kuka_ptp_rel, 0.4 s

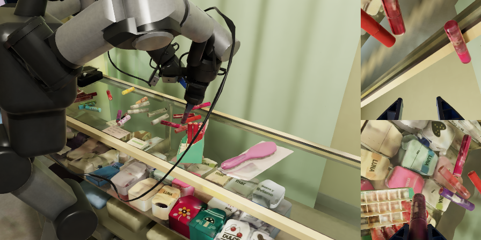R joints 53 -136 -49 -99 33 -53 -41, 383 -213 162, 1 46 -89, 64 68 36, 16. L joints -104 46 -99 -89 -105 -40 40, 534 1 114, 50 -28 -82, 50 86 1, 29. Camera -156 -1016 648, 47 74 -48, 84 -54 -1

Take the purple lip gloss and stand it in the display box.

R: PTP_REL {A1 -0.29, A2 -0.32, A3 2.09, A4 -2.52, A5 3.32, A6 3.02, A7 1.90}
R: GRIP(0.0)
L: PTP_REL {A1 0.65, A2 -4.34, A3 -0.48, A4 6.34, A5 -0.01, A6 -2.98, A7 -5.67}
L: GRIP(29.5)
